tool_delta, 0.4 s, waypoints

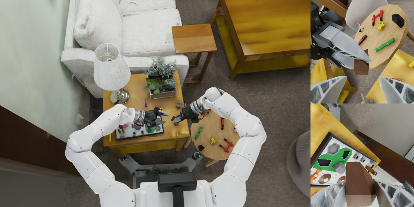R 107 1227 432, -73 65 -22, -39 -66 -64, 34. L 54 1206 428, 87 48 8, -36 74 -56, 43. Camera 1433, -1 92 40, 100 1 0

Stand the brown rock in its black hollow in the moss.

R499500502500500500489 L502498547501502502499
